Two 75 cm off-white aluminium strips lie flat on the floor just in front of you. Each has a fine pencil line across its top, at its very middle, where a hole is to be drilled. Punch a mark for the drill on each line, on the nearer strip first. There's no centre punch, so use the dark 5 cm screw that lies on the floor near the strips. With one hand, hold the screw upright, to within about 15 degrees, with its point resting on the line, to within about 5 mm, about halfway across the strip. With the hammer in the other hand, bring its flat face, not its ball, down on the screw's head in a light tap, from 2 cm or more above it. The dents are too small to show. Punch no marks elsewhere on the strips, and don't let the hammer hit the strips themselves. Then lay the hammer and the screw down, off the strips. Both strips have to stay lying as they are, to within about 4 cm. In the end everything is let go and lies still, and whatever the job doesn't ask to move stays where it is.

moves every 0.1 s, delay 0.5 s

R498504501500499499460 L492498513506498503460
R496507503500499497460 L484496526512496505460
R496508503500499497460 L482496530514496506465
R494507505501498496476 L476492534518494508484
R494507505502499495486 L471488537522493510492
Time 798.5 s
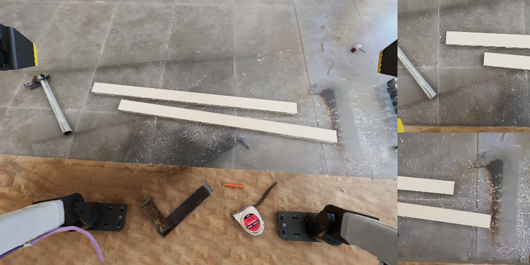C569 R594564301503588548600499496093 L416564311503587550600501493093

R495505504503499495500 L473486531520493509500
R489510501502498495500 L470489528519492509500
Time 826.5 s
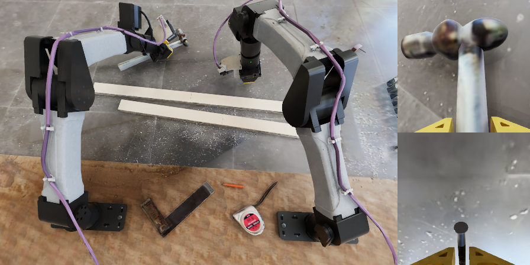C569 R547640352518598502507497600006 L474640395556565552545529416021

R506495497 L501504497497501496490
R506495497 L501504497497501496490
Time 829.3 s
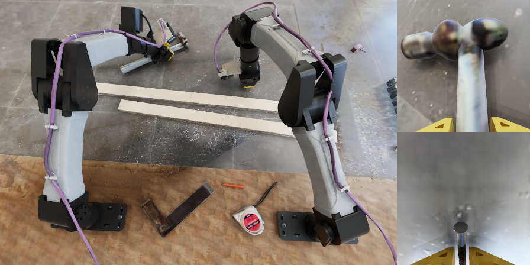C569 R549644352520598498508501600009 L474643395558564550546525415023

R499487501502500501500 L497499492497499502500
R499476500504500502500 L498487492499499501500
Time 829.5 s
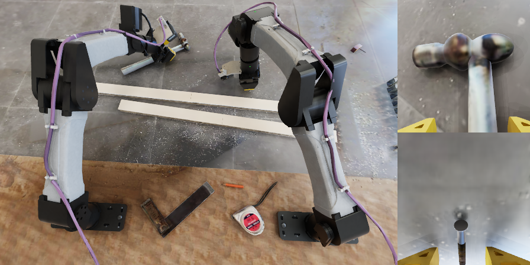C569 R549644352520598498508501600029 L475640397560562552546527415046

R499462500506500502500 L499470491502500501500
R499452500508500503500 L500454491504500500500
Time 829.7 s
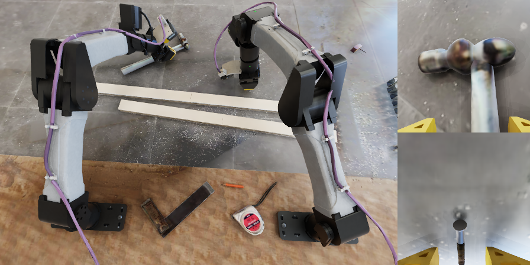C569 R549644352520598498508500600029 L475640397560561552546528415046

R498453501509499503500 L500448493506500500500
R499461499507499502500 L500451493506500500500
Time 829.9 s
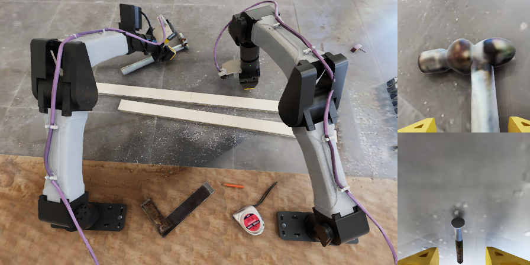C569 R549643352519598499508499600029 L475640397560561552546527415046

R499480499503499501500 L500473492
R499497500 L500493492
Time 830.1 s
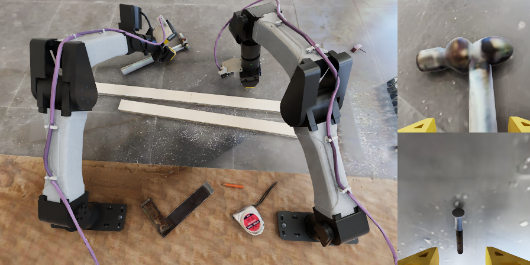C569 R549639352519598501508498600029 L475639397560561552546527415046

R499506499 L499507492496500502500
R499507499 L499510492496499502500
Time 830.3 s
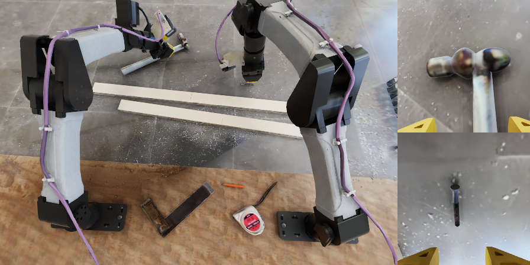C569 R549631352517598506508492599029 L475632396560559554546530416046

R499507499 L498509493496499502500
R499507499 L498508493496499502500
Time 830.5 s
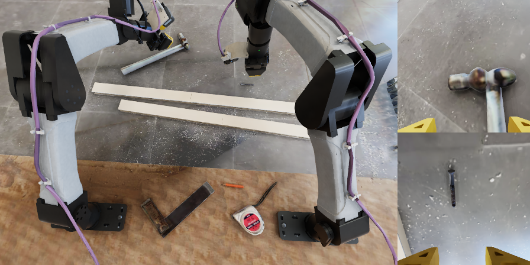C569 R548621352515598512508486599029 L475620397561555557546535418046

R499507499 L498505495497499502500
R500508498 L498502497
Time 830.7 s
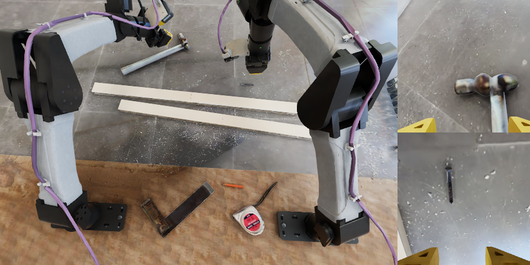C569 R548621352515598512508486599029 L475620397561554558546535418046

R500510498 L498499499
R500510497 L499498500
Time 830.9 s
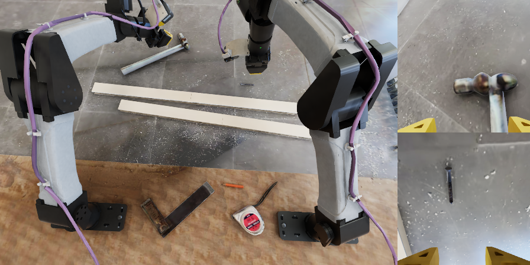C569 R548621352515598512508486599029 L475620396561555557546534418046

R500510498 L499496501
R500507498 L500496501
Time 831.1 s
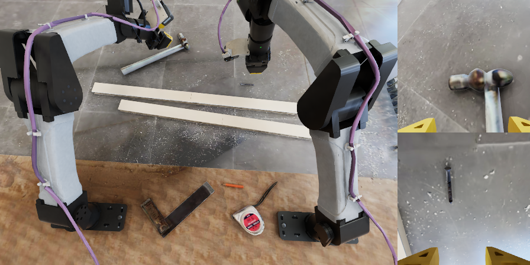C569 R548621353515598513508486599029 L475622395561557556546533417046

R499504499 L500497501
R499502499
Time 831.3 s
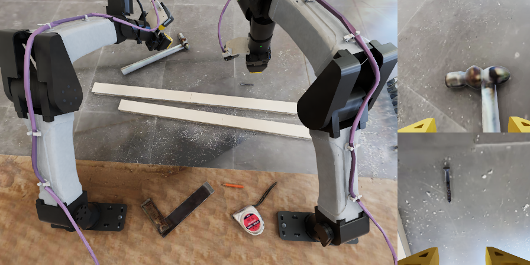C569 R548620353515598513508486599029 L475623395560558555546532417046

hold
hold
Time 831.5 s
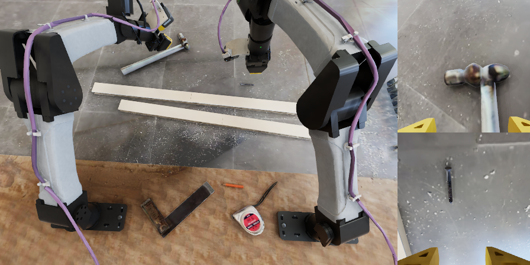C569 R548621353515598512508487599029 L474623395560558555546532417046

hold
hold
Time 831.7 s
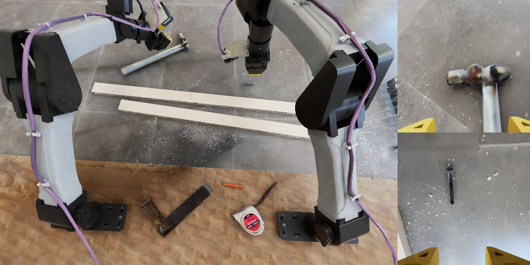C569 R549622352515598511508488599029 L474622395559558556546532417046

hold
hold
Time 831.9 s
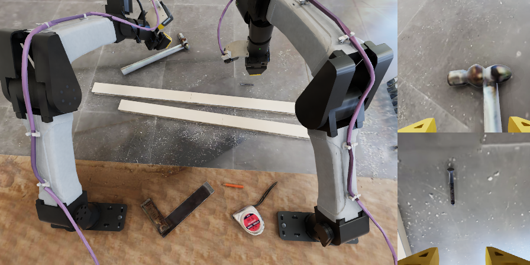C569 R549623352516598511508488599029 L474622395559558556546532418046

hold
hold
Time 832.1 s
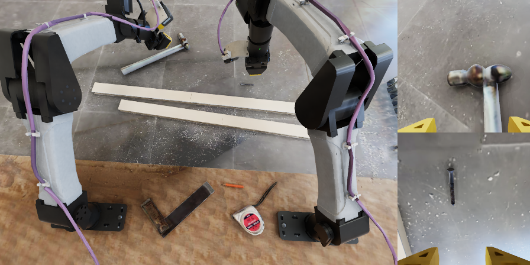C569 R549623352516598511508488599029 L474622395559558556546532418046

hold
hold
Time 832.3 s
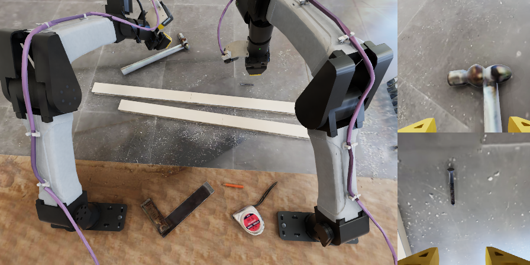C569 R549623352516598511508488599029 L474622395559558556546532418046

hold
hold
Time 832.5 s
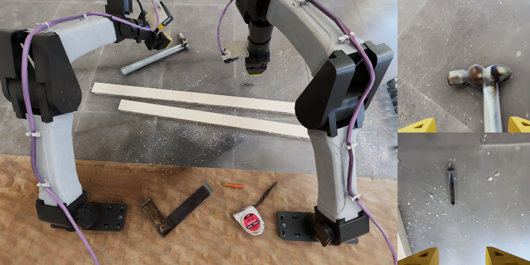C569 R549623352516598511508488599029 L474622395559558556546532418046

hold
hold
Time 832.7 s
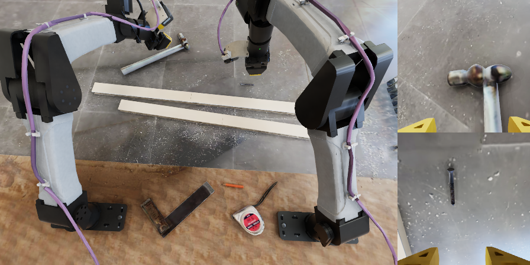C569 R549623352516598511508488599029 L474622395559558556546532418046

done
